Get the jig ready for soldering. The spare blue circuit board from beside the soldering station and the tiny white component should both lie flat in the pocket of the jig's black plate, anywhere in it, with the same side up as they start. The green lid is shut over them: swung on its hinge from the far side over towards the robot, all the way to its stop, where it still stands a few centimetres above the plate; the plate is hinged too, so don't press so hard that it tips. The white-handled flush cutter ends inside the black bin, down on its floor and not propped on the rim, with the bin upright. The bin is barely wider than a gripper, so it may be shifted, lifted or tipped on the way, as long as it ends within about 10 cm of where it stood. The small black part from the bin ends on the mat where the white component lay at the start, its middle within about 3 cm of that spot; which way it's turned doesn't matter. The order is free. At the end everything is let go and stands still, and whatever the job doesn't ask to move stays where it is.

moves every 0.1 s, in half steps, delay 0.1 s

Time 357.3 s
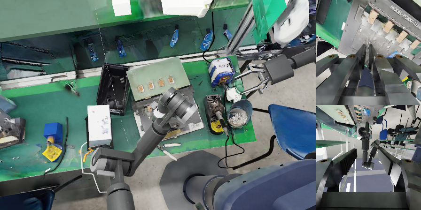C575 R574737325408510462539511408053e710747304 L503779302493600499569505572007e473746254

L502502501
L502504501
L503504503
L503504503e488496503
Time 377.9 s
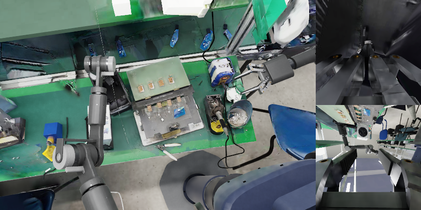C575 R574737325408510462539511408053e710747304 L443806359504597522423517439000e446728260

hold
hold
L496500495499500502500
L495500491497500505500
L497502490495498506500
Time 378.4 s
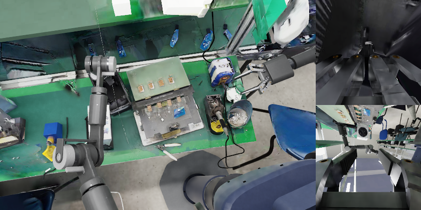C575 R574737325408510462539511408053e710747304 L444806359503598522422516439000e447728260

L495504491495498506500
L496504493495500506500
L498502492
L498500492497500503500
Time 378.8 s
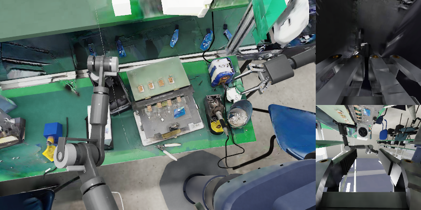C575 R574737325408510462539511408053e710747304 L442806356499598519422511438000e447728260

L496502493497498505500
L496502495497498505500
L499502496e514502504
L499500496497500503500
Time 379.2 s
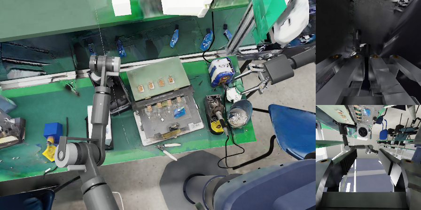C575 R574737325408510462539511408053e710747304 L441807355496599517423507437000e448728261

L503502495
L501500496
L499500496499500502500
L499502496
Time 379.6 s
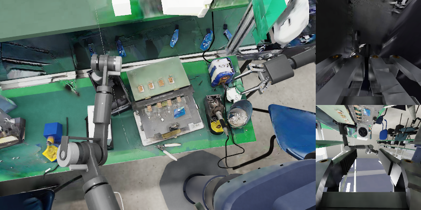C575 R574737325408510462539511408053e710747304 L441807354494599515423505437000e450728261

L499500496497500503500
L499502496
L499502498
L499502498499498502500
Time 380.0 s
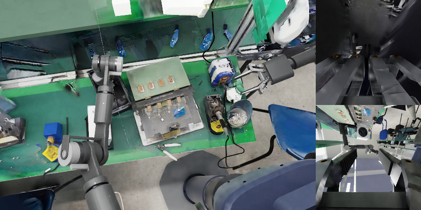C575 R574737325408510462539511408053e710747304 L441808353493599513423503437000e450728262

L497504497
L499502496499500502500
L499502496
hold
